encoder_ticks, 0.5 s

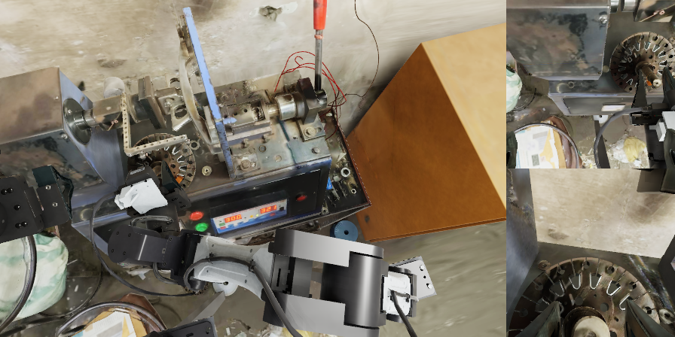R joints 65 124 70 25 60 17, 342 163 416, 97 4 -24, 7 -99 14, 43. L joints 14 77 98 -83 6 12, 278 281 616, 47 1 -88, 1 -100 -1, 98. Camera 122 17 1015, 28 -7 -96, -26 -97 0
2791,3454,2847,2333,2728,2240,43,2207,2928,3159,1104,2117,2187,98

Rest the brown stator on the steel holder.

2792,3464,2849,2350,2716,2238,0,2207,2928,3159,1104,2117,2187,98
